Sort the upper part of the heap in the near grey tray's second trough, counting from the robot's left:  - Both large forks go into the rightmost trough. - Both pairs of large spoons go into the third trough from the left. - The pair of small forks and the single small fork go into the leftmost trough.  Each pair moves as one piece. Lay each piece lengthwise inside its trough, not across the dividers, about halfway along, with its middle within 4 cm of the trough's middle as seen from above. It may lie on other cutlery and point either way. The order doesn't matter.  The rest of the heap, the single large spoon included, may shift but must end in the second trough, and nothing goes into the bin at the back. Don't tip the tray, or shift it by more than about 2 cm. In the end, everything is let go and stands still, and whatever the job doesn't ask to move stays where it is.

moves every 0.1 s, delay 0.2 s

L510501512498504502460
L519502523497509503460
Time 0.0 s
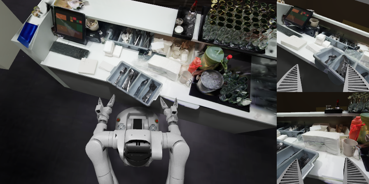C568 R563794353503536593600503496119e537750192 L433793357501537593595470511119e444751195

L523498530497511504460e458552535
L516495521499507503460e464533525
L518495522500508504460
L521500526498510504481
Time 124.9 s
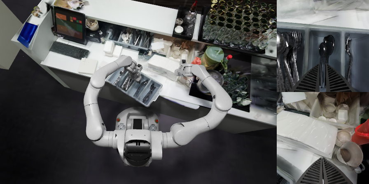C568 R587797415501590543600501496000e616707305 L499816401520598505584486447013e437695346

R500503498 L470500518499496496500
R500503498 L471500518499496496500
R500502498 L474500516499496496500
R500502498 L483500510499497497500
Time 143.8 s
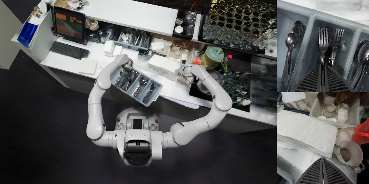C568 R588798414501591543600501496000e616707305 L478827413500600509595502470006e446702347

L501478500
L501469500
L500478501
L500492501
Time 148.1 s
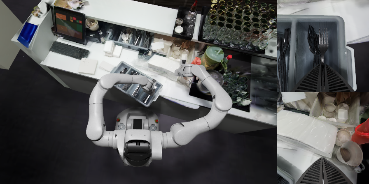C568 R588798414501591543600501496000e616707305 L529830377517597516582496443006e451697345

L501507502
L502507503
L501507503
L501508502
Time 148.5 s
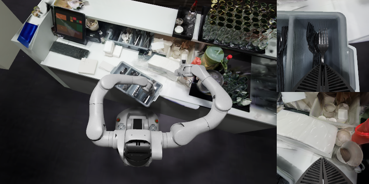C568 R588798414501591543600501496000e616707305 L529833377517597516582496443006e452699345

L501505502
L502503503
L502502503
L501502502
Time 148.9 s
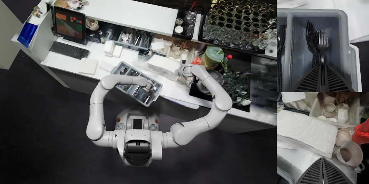C568 R588798414501591543600501496000e616707305 L529835377517597516582496443006e452700345

L501501502e503496499
L501501503e503496499
L503499502
L502500501
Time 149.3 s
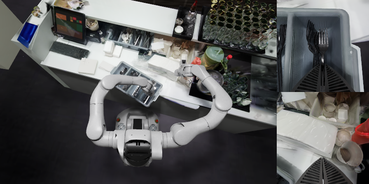C568 R588798414501591543600501496000e616707305 L529836377516597516582496443006e453700345

L502501501
L501501501
hold
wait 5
L501500500500501499514
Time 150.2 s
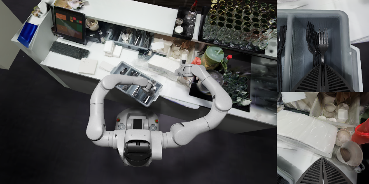C568 R588798414501591543600501496000e616707305 L529836378517597517582496443006e453699345

L501500500500501500510
L499500502501500500505
L498500502
L497500503
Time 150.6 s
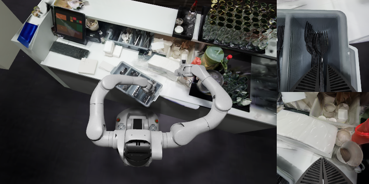C568 R588798414501591543600501496000e616707305 L530836377518597516582495442016e453699345

L498500504
L498475503
L497451503
L484450514500499502500
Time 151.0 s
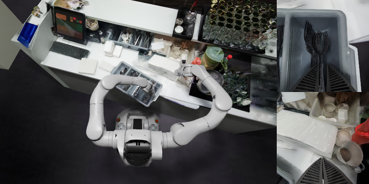C568 R588798414501591543600501496000e616707305 L530833377518597517582495443016e451696345

L470459525500498503500
L467476529501497502500
L469490527501497502500
L469498525500497502500
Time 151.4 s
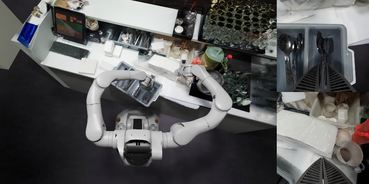C568 R588798414501591543600501496000e616707305 L523818382516597517583496444015e447688343

L478499518
L477499518500498502500
L472499521500498503500
L469499525500497502500e490507502
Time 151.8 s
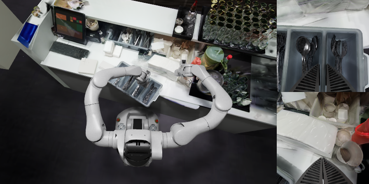C568 R588798414501591543600501496000e616707305 L514816391513598517585498447015e443687344

L478499517e491507502
L477502515499498502500
L473501520500498502500
L468501524500498503500
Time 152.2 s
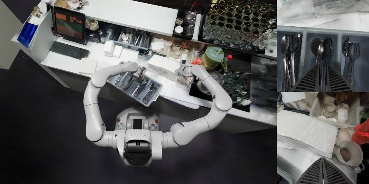C568 R588798414501591543600501496000e616707305 L505816399511598517586500450015e441688344

L477501515
L478501515500498502500
L474501518499498502500
L471501520499497502500
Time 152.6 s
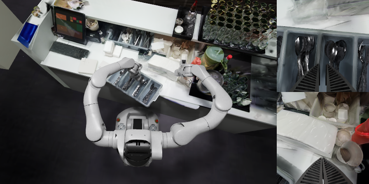C568 R588798414501591543600501496000e616707305 L495816407508598518588502452015e441690344

L478502514500498502500e500509502
L483506510e500510503
L484510508499499502500
L486510507
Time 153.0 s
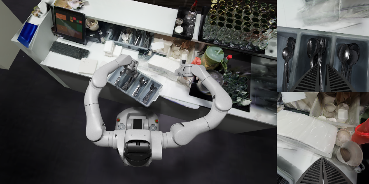C568 R588798414501591543600501496000e616707305 L487816414506598518589503454015e441692345

L491509505
L491508503500499501500
L492506502
L493505503
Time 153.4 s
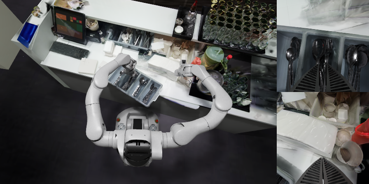C568 R588798414501591543600501496000e616707305 L483819418504598518589504455015e443695346

L493504504
L493504504
L494504503e509503500
L494505501499499501500e510503500
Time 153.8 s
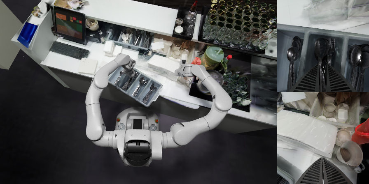C568 R588798414501591543600501496000e616707305 L481821419504598518590504456015e443696346

L501498504
L501499501
L500501498
L500501498
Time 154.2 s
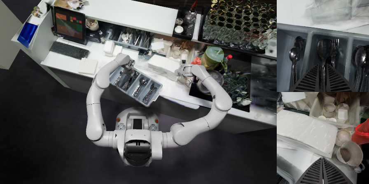C568 R588798414501591543600501496000e616707305 L479822420503598518590505457015e445696346

hold
hold
hold
hold
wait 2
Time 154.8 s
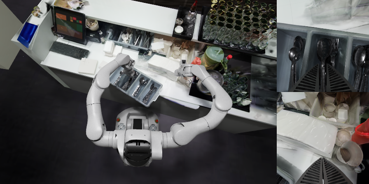C568 R588798414501591543600501496000e616707305 L480822420503598518590505457015e445697346

hold
L500505500500501500506
L500510501500501501506
L499511502
L499509501
L498507502
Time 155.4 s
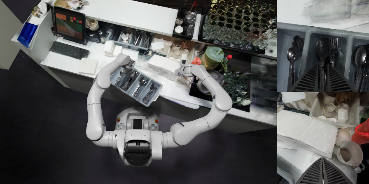C568 R588798414501591543600501496000e616707305 L480824420503598517590505456020e446698346

L498507503
L498507503
L499506503
L499506503
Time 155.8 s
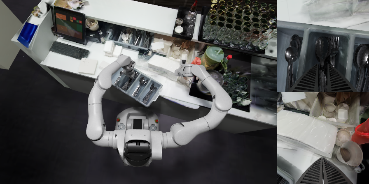C568 R588798414501591543600501496000e616707305 L480827420503599517590505456020e448700346

L499504503
L499502502
L499501502
L499501502
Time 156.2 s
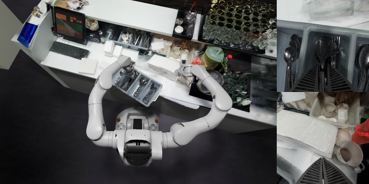C568 R588798414501591543600501496000e616707305 L480829420502599517590505456020e448701346

L499501502
hold
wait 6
L500500500500500500495
L500500500500500500495
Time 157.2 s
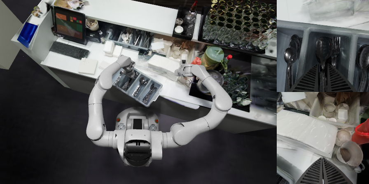C568 R588798414501591543600501496000e616707305 L480829420502598517590505456020e449701346

L500500500500500500491
L500500500500500500493
L500500500500500500494
L500500500500500500495
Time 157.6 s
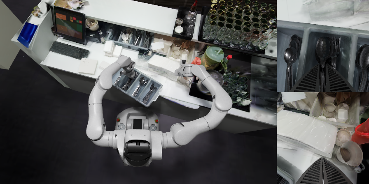C568 R588798414501591542600501496000e616707305 L480829420502598517590505456013e449701346

L500500500500500500495
L500494500500500500505
L500488500
L500472500
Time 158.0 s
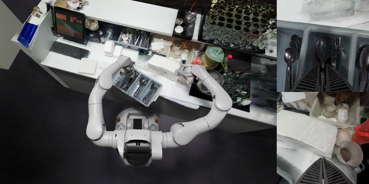C568 R588798414501591542600501496000e616707305 L480829420503598517590505456013e448701346

L500459498
L500471499
L500488500
L500498498
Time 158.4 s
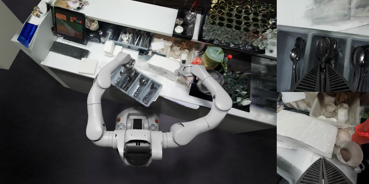C568 R588798414501591542600501496000e616707305 L480819421502598518590506456013e447696345

L501498498
L501498498
L501499498
L501499498
L501498498
L501498498
L501499498
L501499498
L501499498
L501499498
L513496489502502498500
L525494480504504496500
L528492479505504494500
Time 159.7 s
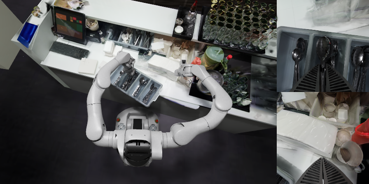C568 R588798414501591542600501496000e616707305 L482818419503598518589506455013e444693345

L516494488504502496500
L516494488504502496500
L524493483505503495500
L529493479506504495500
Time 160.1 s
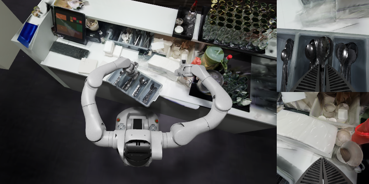C568 R588798414501591542600501496000e616707305 L489816412509597523587503451013e434689344

L517495487504502497500
L516504488503502497500e486509500
L520511486505503496500e485516501
L520519481503503496500
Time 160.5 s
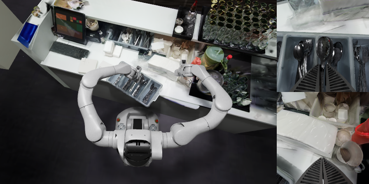C568 R588798414501591542600501496000e616707305 L498814405516595528585502447013e428687343

L511520489502501497500
L502520497
L499519499
L500515500
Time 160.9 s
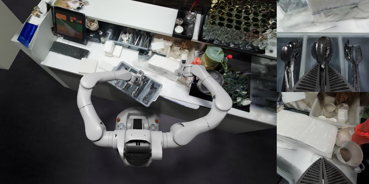C568 R588798414501591542600501496000e616707305 L504820400521592532583500444013e425693344

L500512500
L500509501
L501508501
L501507501
